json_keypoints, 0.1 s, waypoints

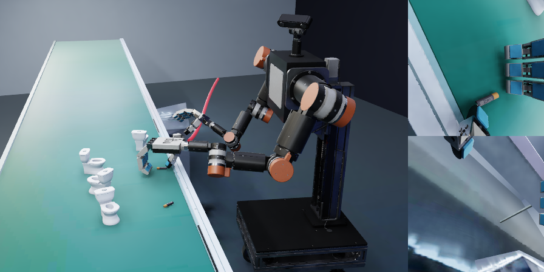R 560 -495 -80, 69 15 -71, -16 99 4, 141, tips -102 -34 149, -164 -200 127, -135 -219 125, -105 -237 123. L 725 260 16, 8 -1 -100, 97 25 8, 53, tips -101 62 138, -107 128 140, -79 142 138, -50 154 133. Base. Head 46 40. Camera 757 2142 840, -11 -93 -34, -99 12 0
{"right": {"points": [476.6, -512.3, 4.6, 572.9, -574.4, -83.7, 546.7, -415.2, -76.6], "thumb": [-101.6, -33.9, 149.4], "index": [-163.7, -200.2, 126.9], "middle": [-134.7, -218.8, 124.8], "ring": [-105.3, -236.9, 122.8]}, "left": {"points": [715.1, 260.5, 136.1, 760.1, 268.8, 19.4, 690.0, 250.8, 13.6], "thumb": [-101.4, 61.8, 137.8], "index": [-107.3, 128.4, 140.4], "middle": [-78.8, 141.8, 138.0], "ring": [-50.0, 153.8, 132.9]}, "base": [0.0, 0.0, 0.000], "head": [0.797, 0.696]}

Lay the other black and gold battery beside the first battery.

{"right": {"points": [476.6, -512.5, 4.4, 572.7, -574.8, -83.9, 546.6, -415.6, -76.9], "thumb": [-101.6, -33.8, 149.5], "ring": [-105.3, -236.8, 122.8]}, "left": {"points": [722.2, 261.6, 136.4, 769.0, 269.9, 19.7, 695.5, 250.3, 13.8], "thumb": [-100.7, 61.3, 138.1], "index": [-106.6, 127.3, 140.0], "middle": [-78.3, 140.8, 137.7], "ring": [-49.6, 153.0, 132.5]}, "head": [0.795, 0.697]}
